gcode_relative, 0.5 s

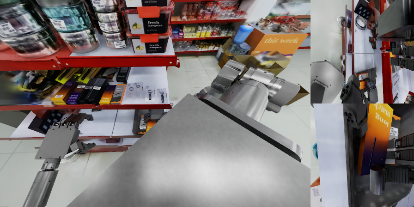R 342 -293 54, -1 17 -98, -98 -21 -2, 59, tips -57 -63 138, -80 -135 144, -53 -149 141, -6 -90 64. L 397 81 402, 5 -26 -96, 95 -29 13, 108, tips -60 57 144, -86 178 129, -65 205 125, -11 105 32. Base. Head -45 55. Camera 43 -43 879, 42 -40 -81, -70 -71 -2

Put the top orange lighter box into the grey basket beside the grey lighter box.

T1 G91 G1 X-0.1 Y0.2 Z-0.2 A0.2 B0.1 C-0.1 S37.8
T2 G91 G1 X0.0 Y0.0 Z0.0 A0.0 B0.0 C0.0 S109.0
M100 (base) 0.0 0.0 -0.2
